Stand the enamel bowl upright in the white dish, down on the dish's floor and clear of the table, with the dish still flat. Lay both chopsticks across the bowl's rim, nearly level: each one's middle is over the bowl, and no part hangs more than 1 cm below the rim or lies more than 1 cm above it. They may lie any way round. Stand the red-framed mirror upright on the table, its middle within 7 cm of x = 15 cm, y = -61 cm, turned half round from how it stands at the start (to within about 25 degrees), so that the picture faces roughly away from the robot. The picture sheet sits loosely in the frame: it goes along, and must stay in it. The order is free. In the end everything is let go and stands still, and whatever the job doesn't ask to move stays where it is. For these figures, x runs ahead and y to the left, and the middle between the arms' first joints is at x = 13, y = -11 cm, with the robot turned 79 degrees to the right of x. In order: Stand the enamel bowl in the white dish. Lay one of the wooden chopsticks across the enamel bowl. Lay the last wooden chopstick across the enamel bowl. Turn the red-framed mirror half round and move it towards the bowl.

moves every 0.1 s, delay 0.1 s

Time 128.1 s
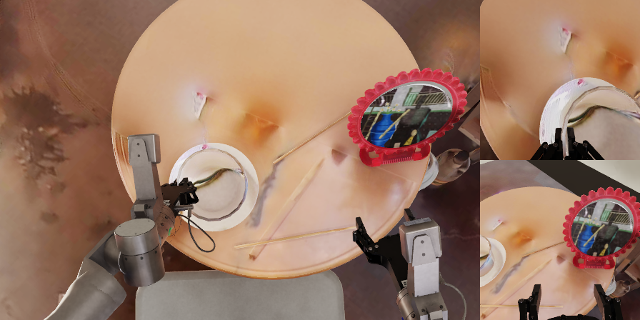C578 R561746282484559579598500519070e589674158 L479785302518581556597476503006e420703207

L497503498
L497503498
L498503497
L498503497
L497503497
L497503497
L498503498
L498503498
L497503497
L497503497
L498503497
L498503497
L498503497
L498503497
L498503497
L498503498
L498503498
L498502498
L499502498
L499502498
L499502498500500501527
L499502498500500501527
L500501499500500500520
hold
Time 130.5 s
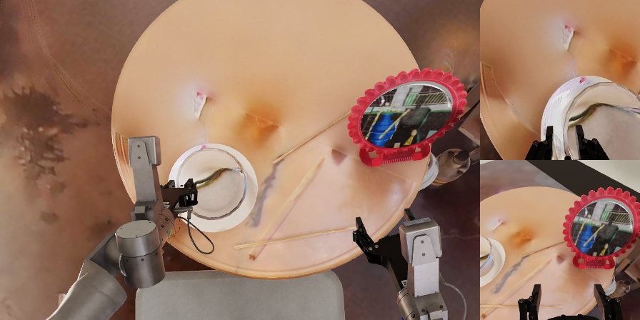C578 R561746282484559579598500519070e589674158 L478786302517582555597478504031e420703207

hold
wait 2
L498488500
L496477500
L486466495500500500507
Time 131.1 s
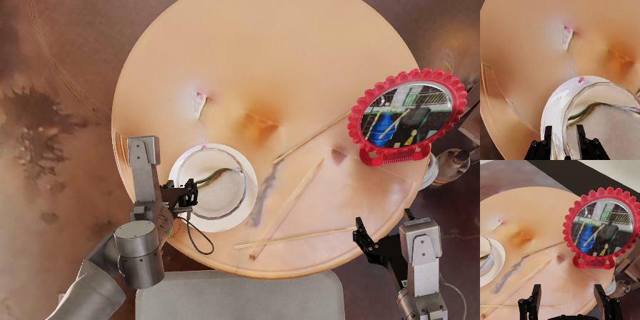C578 R561746282484559579598500519070e589674158 L477782301517582555597478504031e417701206

L477461488500500500507
L472469484500500500511
L473479482500500500507
L472485480
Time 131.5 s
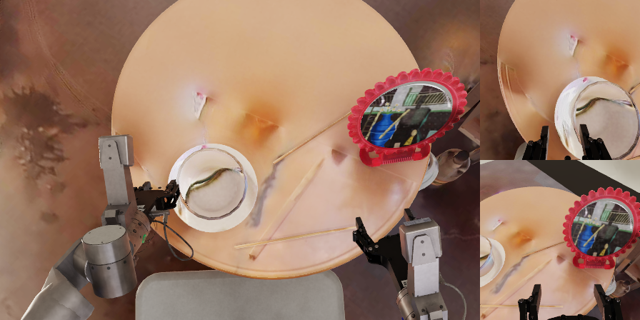C578 R561746282484559579598500519070e589674158 L467770296517582555597477504044e408696200

L482490487
L482490487500500500507
L478486484501500499507
L471484481501500500505
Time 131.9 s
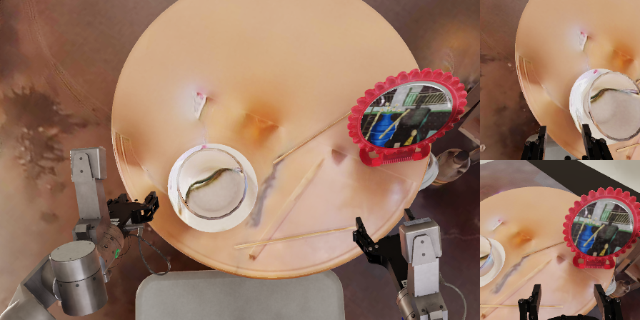C578 R561746282484559579598500519070e589674158 L459765290517581555597477504050e400688195

L482490487
L482490487499501501507
L478486483500500500506
L472484482
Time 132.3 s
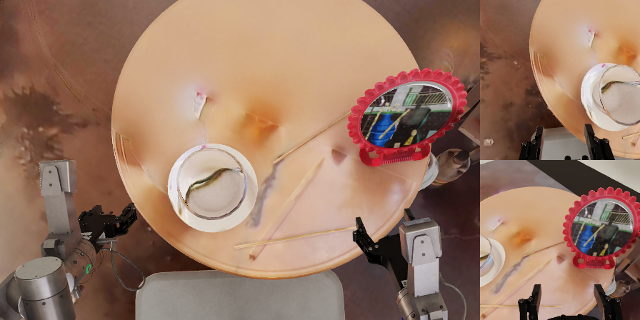C578 R561746282484559579598500519070e589674158 L449760285517581556597477504056e392677191

L484492487
L486493489499501501507
L485490489500500500507
L484490489
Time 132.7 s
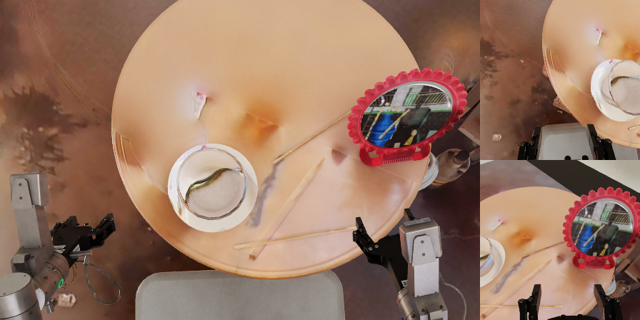C578 R561746282484559579598500519070e589674158 L442756280517581556597477504062e385665190

L489494490
L491495492499501500507
L492495494499501500507
L493496495
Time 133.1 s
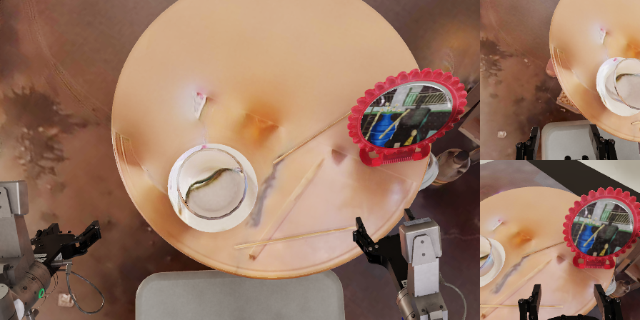C578 R561746282484559579598500519070e589674158 L438754277517582555597477504069e381655192

L495496496
L496497496
L496497496
L496497496
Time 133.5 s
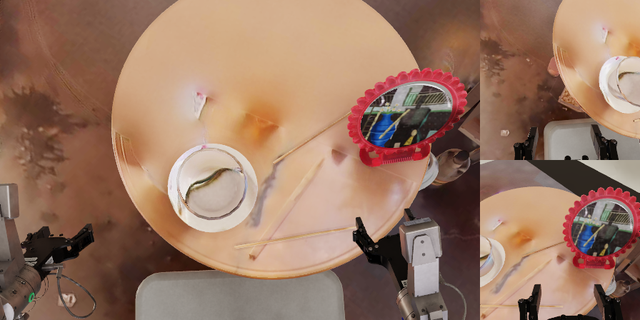C578 R561746282484559579598500519070e589674158 L435753275517582555597477504069e379649195

L497497497
L499498498
hold
hold
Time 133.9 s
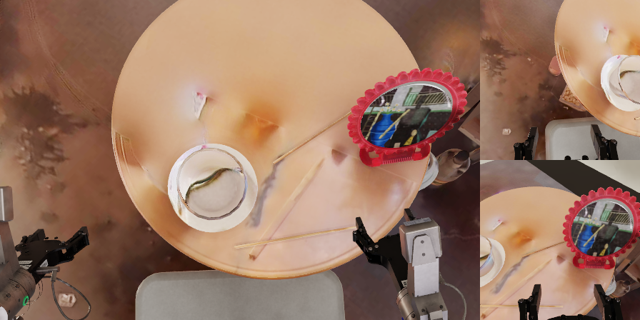C578 R561746282484559579598500519070e589674158 L434752275517582555597478504069e378646198

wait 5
R499501501500501501500e500502501
R497505505500503503500e498507504
R493511510500506506500e496515509
R489516516499509509500e495522514
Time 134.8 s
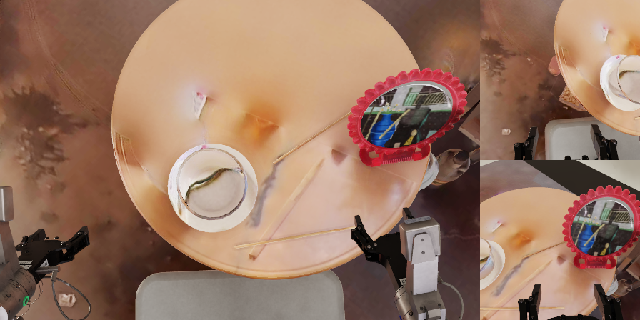C578 R560748283486559580599504515070e588677160 L434752275517582555597477504069e378645198

R484521520499510512500e493527520
R479525524498511513500e491531526
R474530526496513514500e490534532
R467533528495513514500e489536539
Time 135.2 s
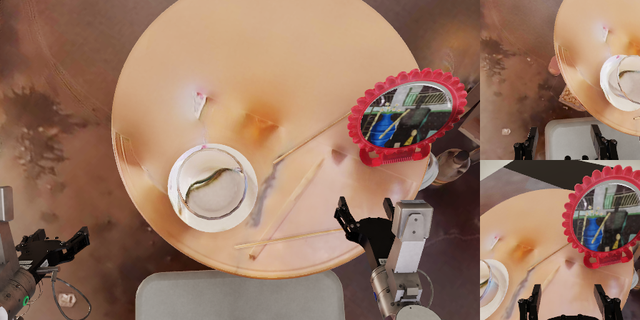C578 R554759292489559580597523496070e585688170 L434752275517582555597477504069e378645198

R462535529493512513500e487535545
R458536529491510512500e486533551
R456536529489509511500e485530556
R457535527488508508500e485525560
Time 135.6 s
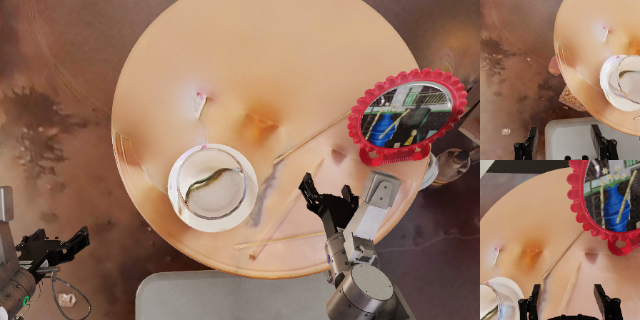C578 R539776302490568572589539475070e581701189 L434752275517582555597477504069e378645198

R461532526487507504500e485520563
R467528524486506500500e485513565
R476523523487506497500e485507565
R485518523488505494500e486501563
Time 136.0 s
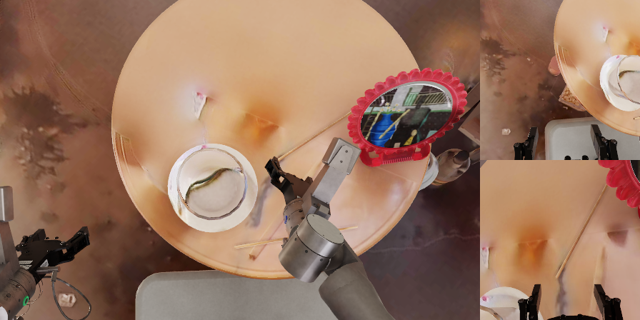C578 R526789310496582556584534457070e576706213 L434752275517582555597477504069e378645198

R496513523489505492500e486496560
R505506525490505491500e487491555
R513501524491506490500e489488550
R517496523493506489500e490486545
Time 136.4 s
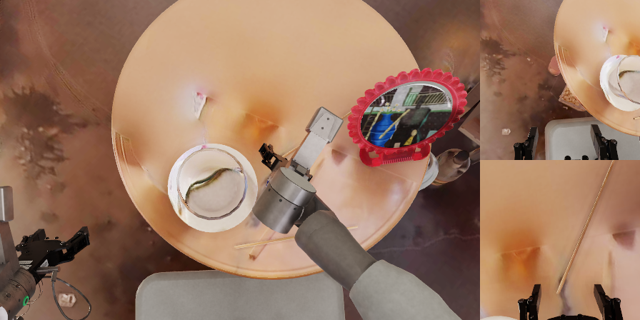C578 R528794316510591540582515445070e573705235 L434752275517582555597477504069e378645198

R519493521495506490500e491486537
R517491519496505492500e493487529
R514492515497504494500e495490521
R509494510499502496500e497494513
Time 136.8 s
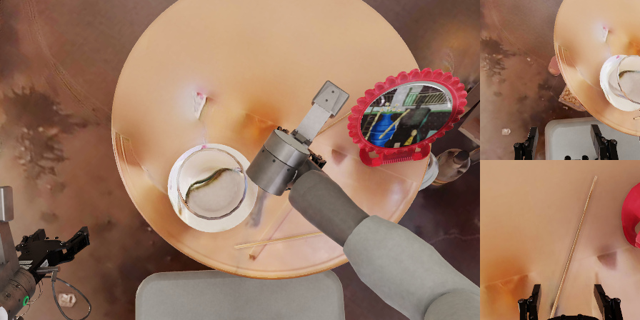C578 R536792322523592532579502438070e570700247 L434752275517582555597477504069e378645198

R503497504e499497505
hold
hold
hold
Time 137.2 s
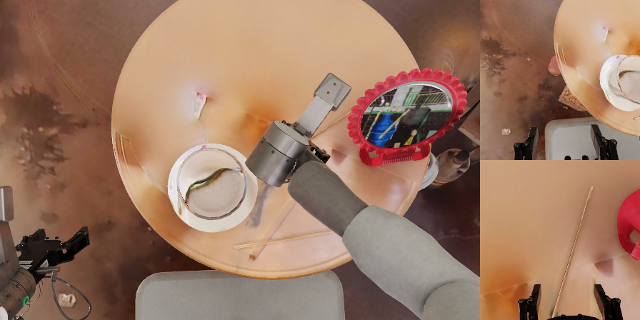C578 R536791323525592532578500438070e570699250 L434752275517582555597477504069e378645198

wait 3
R499502500500501500490
R498505499500502500490
R497505499500501500494
R496505500500501500490
R496505501500502500491
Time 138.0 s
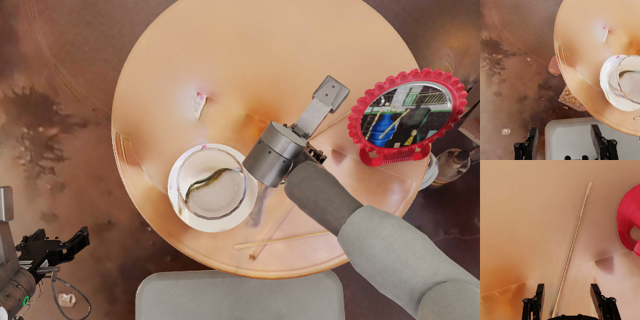C578 R536793323526592531577500436058e567699250 L434752275517582555597477504069e378645198

R496504500500501500494
R496504500501501500489
R497505500501502500490
R496505500500501501494
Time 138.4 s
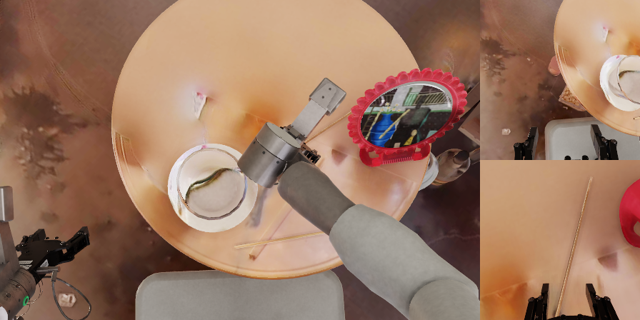C578 R534795322527591530575500434044e564699251 L434752275517582555597477504069e378645198

R496504501500501501489e495496506
R497505501500502500490e494496507
R497504502501501499494
R496504500500501500495
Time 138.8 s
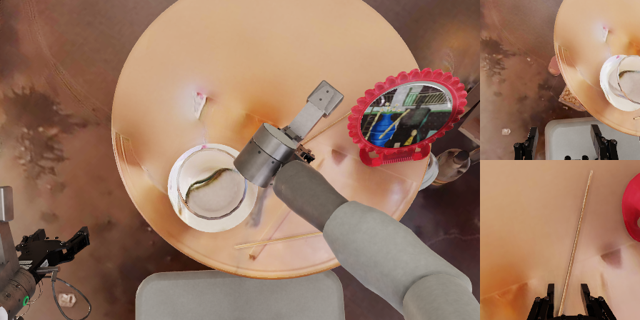C578 R533797322527591530573500432033e562698252 L434752275517582555597477504069e378645198

R497505500
R498504501
R499503500
R499504500
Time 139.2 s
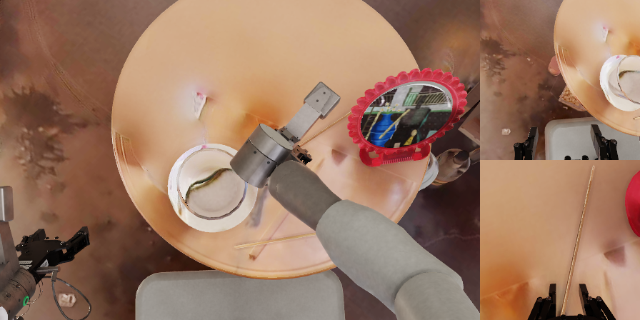C578 R533799322528592529573500432030e559697253 L434752275517582555597477504069e378645198

R500505501
R500505501
R500500500
R500500500
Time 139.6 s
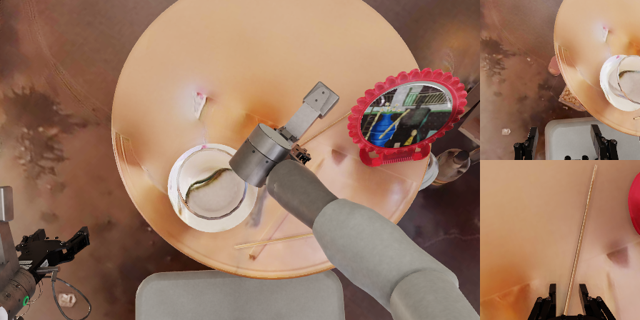C578 R532800323527591530573500432030e558697253 L434752275517582555597477504069e378645198

hold
hold
hold
hold
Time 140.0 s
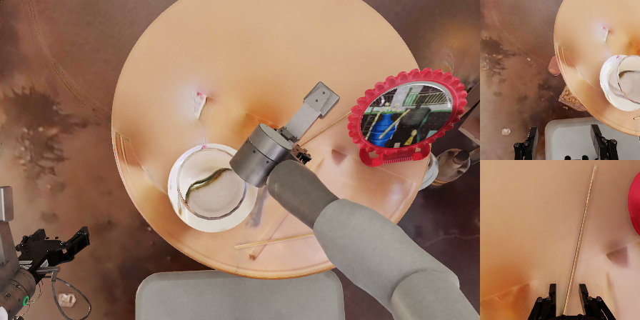C578 R532800323528592529573500432030e558697253 L434752275517582555597477504069e378645198

R500501500500500500494
R500501500500500500494
R500501500500500500489
R500502500500500500489
R500502500500500500489
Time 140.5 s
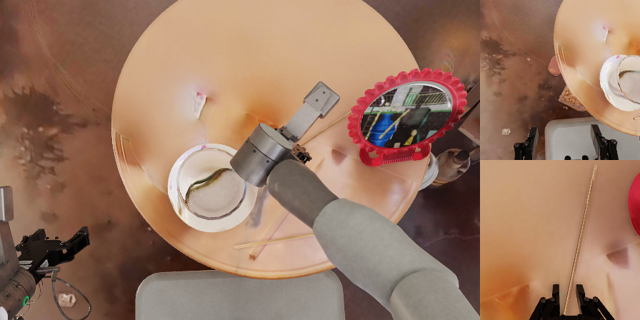C578 R533800323528591529573500432017e558697253 L434752275517582555597477504069e378645198

R499502500500500500491
R499502499500500500493
R499501499500500500495
R500501499500500500495
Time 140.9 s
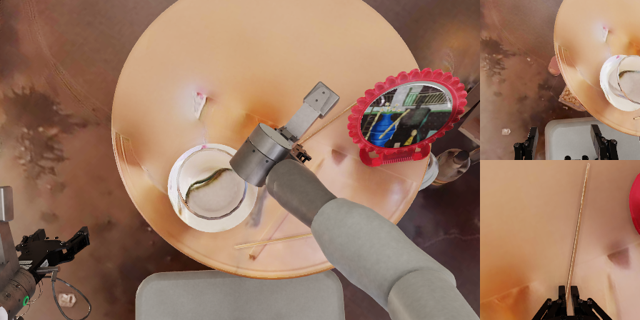C578 R533801323528591529573500432004e557697253 L434752275517582555597477504069e378645198

R500501499500500500495
hold
hold
R499495499500499500504
R499489499
